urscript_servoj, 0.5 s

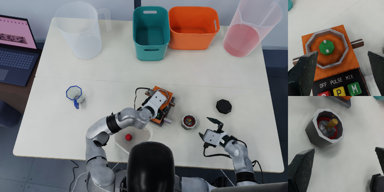R joints 19 -72 -11 -5 18 -21 36, 261 -239 85, 66 54 -52, 73 -33 59, 73. L joints -69 27 -40 -10 -90 58 50, 341 -45 138, 66 -47 -58, -63 -77 -8, 59. Camera -16 21 990, 41 1 -91, 5 -100 1
servoj([0.3303, -1.2608, -0.1894, -0.0810, 0.3096, -0.3742, 0.6267]) # right
rq_move(30) # right
servoj([-1.2103, 0.4696, -0.7030, -0.1667, -1.5754, 1.0186, 0.8768]) # left
rq_move(74) # left

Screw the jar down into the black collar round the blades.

servoj([0.2609, -1.2278, -0.1220, -0.0204, 0.4702, -0.3362, 0.7274]) # right
rq_move(7) # right
servoj([-1.1161, 0.6153, -0.5216, -0.2161, -1.6322, 1.0528, 0.8975]) # left
rq_move(50) # left
